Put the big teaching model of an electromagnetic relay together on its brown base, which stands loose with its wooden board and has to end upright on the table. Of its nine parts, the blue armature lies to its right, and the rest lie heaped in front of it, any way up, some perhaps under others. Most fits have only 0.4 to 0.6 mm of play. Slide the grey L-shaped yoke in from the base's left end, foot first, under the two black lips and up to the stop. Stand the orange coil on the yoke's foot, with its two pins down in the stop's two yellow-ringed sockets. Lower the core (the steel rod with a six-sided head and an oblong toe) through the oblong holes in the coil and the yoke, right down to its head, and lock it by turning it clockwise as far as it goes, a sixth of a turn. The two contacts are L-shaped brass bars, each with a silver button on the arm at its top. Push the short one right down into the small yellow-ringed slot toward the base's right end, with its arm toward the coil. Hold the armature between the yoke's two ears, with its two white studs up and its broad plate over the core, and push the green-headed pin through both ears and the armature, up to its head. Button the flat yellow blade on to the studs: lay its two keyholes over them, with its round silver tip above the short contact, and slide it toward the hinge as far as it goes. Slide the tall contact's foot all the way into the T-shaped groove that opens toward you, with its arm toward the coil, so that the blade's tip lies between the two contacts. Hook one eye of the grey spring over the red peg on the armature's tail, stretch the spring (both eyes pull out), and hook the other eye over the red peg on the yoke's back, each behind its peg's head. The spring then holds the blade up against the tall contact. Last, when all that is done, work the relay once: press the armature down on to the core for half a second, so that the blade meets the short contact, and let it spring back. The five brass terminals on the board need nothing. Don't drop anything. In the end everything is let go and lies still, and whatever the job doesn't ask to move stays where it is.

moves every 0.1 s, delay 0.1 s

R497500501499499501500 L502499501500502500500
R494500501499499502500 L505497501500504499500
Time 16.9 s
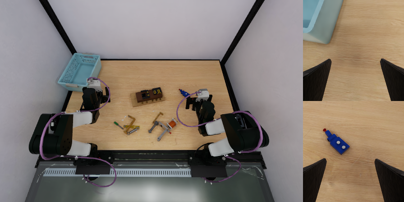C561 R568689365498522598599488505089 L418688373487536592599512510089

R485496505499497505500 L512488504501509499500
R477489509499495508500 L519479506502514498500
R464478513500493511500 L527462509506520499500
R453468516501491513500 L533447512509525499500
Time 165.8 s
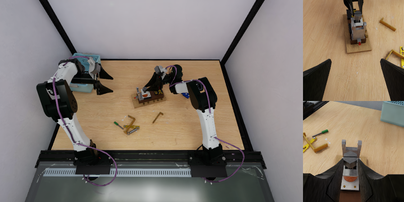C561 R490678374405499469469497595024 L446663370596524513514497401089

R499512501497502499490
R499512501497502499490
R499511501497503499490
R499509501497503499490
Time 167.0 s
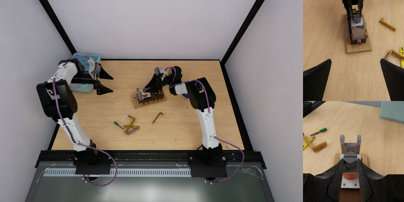C561 R490681375404499471471500596024 L446663370596524513514497401089

hold
hold
hold
hold
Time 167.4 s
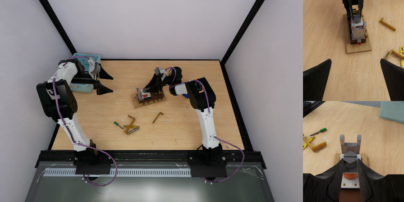C561 R490681375404499471471499596024 L446663370596524513514497401089

R500499500500505500490
R499498499500510501490
R499498499500518501490
R499497499500524501490
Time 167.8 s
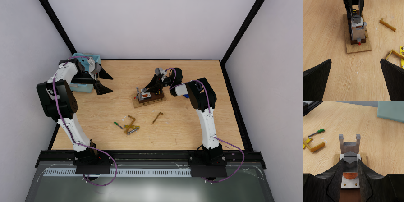C561 R490682375403498475475500597024 L446663370596524513514497401089

R499498499501528500490
R499498499501530500490
R498498499501530500490
R498497500501530500490
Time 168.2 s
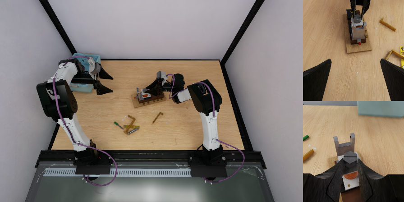C561 R490682374400497502502500600024 L446663370596524513514497401089

R498497500500530500490
R499497500500531499490
R499497500500531499490
R500497500500532499490
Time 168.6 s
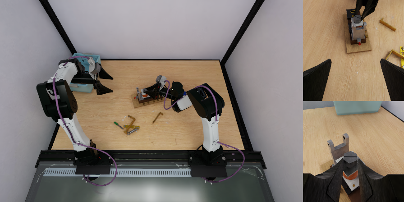C561 R490682374407497537537500593024 L446663370596524513514497401089

R500497500500532500490
R500497500500532500490
R500497500500527500490
R501497500499523499490
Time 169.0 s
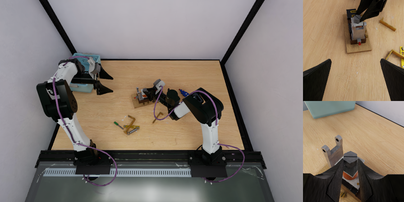C561 R490682374421497561561500579024 L446663370596524513514497401089

R501498500500514499490
R501498499500508499490
R501498499500504499490
R501497499
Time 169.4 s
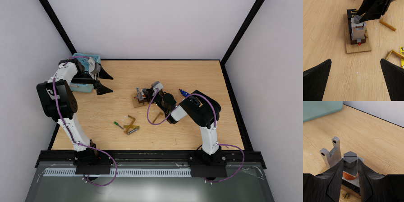C561 R489682374433497574574500567024 L446663370596524513514497401089

R501498499500502499514
R501497499500501499510
R501498499500501499508
R499495498
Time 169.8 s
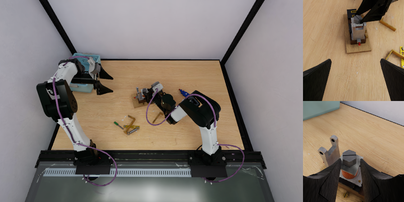C561 R490683374435498576576500565034 L446663370596524513514497401089

R498494498
R498494498
R497495498
R497496498
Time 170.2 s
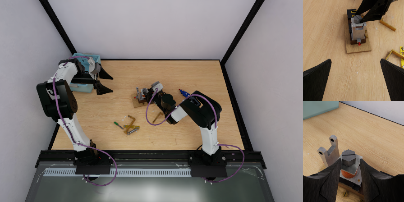C561 R490682374436499576576500564034 L446663370596524513514497401089

R498497499
R498498499
R498498499
R499498500
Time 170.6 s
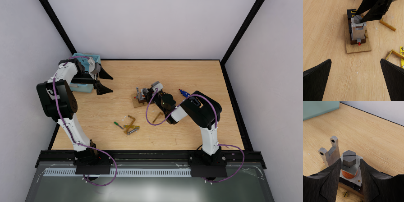C561 R490682374435499576576500565034 L446663370596524513514497401089

R499498500
R499498500
R500498501
R500498501
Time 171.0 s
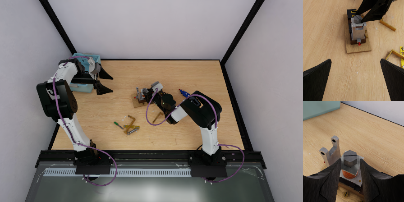C561 R490682373434499576576500566034 L446663370596524513514497401089

R500498501
R500498501
R500498501
R501497499
R503497496
R508495490
R513494484
R516494481501500501505
R517494481501500501505
R513497485501500501505
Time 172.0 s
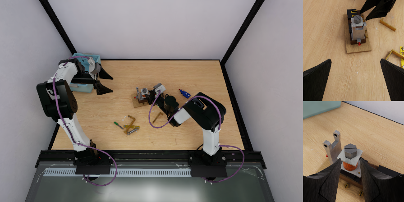C561 R494681369434499575575499566036 L446663370596524513514497401089

R509499489
R507499498501501499500 L503501499496500502500
R507500504502501498500 L505503498491499505500
R512495515504502495500 L518502491481498511492
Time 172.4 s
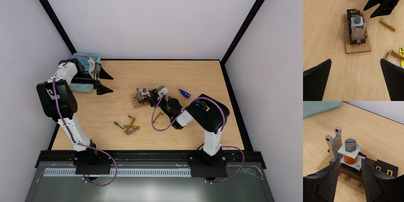C561 R496680366434499575575499566038 L446663370596524513514495401089

R518493525506503493500 L529502485473498517492
R526482537509505492500 L542499474467497523486
R531474545511507492500 L548499469463494526491
R533462545513507493500 L546506465461490530486
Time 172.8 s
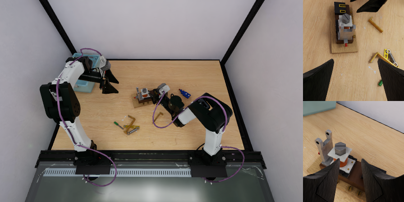C561 R501677372436496577577491563038 L456663365592538503514473405077

R535456541514507494500 L542514464460487533491
R537448534515506495500 L535522464463485537486
R539442530516506496500 L531525465466485540491
R539436521516505497500 L527528469473485543485
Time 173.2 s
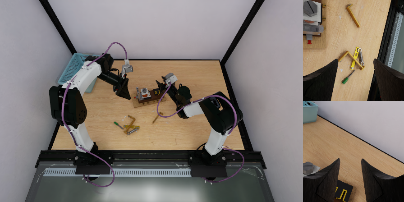C561 R512661383442485580581479555038 L473666351577562485529444422061

R538431515516505498500 L525531471478485545491
R537429505516504499500 L522539475484485547486
R536429500515503500500 L520542478490485548491
R535432492514502501500 L522542486501485546486
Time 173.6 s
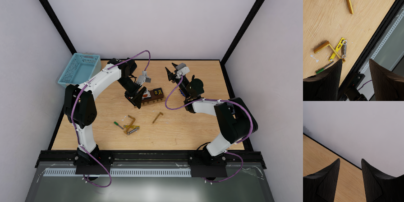C561 R523640387446470579584470546038 L483673340554580473553444437048

R533434486513501501500 L524541493509486543491
R530439478510499501500 L530538501518487536486
R527441473508498501500 L535536508523487529491
R520457470499493501500 L537533512525489520486
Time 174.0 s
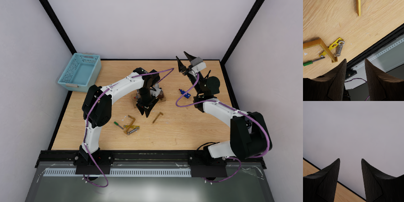C561 R535613379448451570585462536038 L494686331515596476576473441029

R514472469490489501500 L538531516526490513491
R505508482474486500500 L530528517521493507493
R498537496462485499500 L522527516516495503500
R491570517451486498500 L512521515511497502500
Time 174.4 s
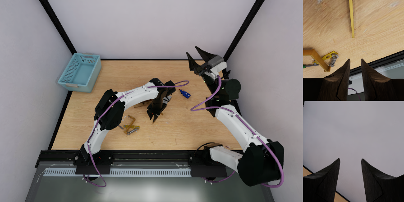C561 R540597365443448564582461542038 L504695329502600492581494442018

R487594531444488498500 L504517514508498502500
R488601535445491498500 L500514511507498502500
R491598532449493498500 L498512510505499503500
R496574524462497499500 L498511509505499503500
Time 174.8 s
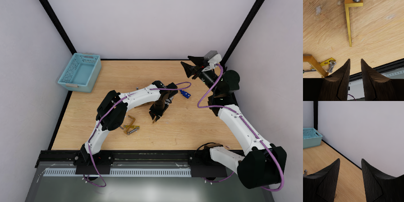C561 R536615369434477571575479563039 L506698330502600496582496443018

R500549517474499500500 L499508509505499502500
R502526511484500501500 L499508509505499502500
R503514509490501501500 L499508509505499502500
R504510509492501501500 L498508508504499502500
